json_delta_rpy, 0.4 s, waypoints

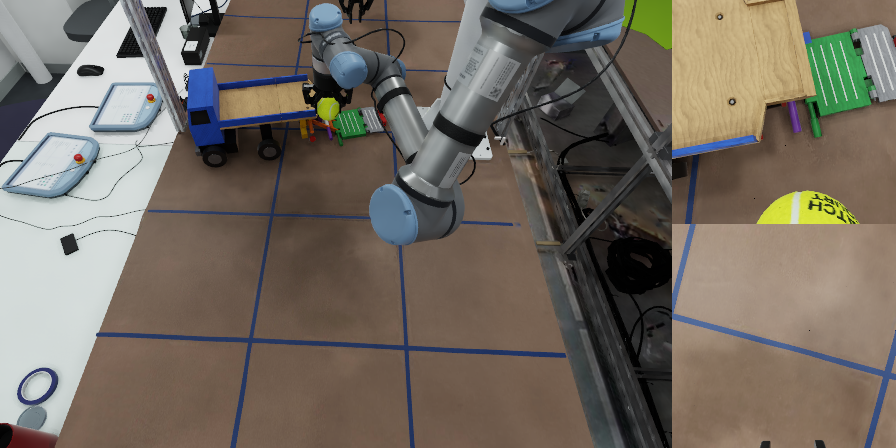R 358 -344 242, 0 0 -100, -97 -25 0, 33. L 435 163 231, 0 -18 -98, -100 -4 1, 67. Camera 379 1118 998, 2 -57 -82, -100 -3 0

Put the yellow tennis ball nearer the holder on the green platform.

{"right": {"rotation": {"roll": -0.1, "pitch": 0.0, "yaw": 0.1}}, "left": {"position": {"x": -81.9, "y": -143.8, "z": -63.4}, "rotation": {"roll": -3.0, "pitch": 0.2, "yaw": -20.9}, "grip": 0.31}}
